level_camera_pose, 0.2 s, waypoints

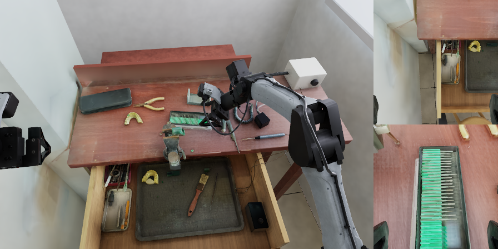R 61 668 540, -73 68 6, 9 0 100, 89. L -329 409 235, -4 89 46, 99 -1 11, 98. Camera 727, 0 81 59, 100 0 0
R515667385427568506509500600089 L418602309496589546599499511098

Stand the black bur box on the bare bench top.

R515670386427568506508500600088
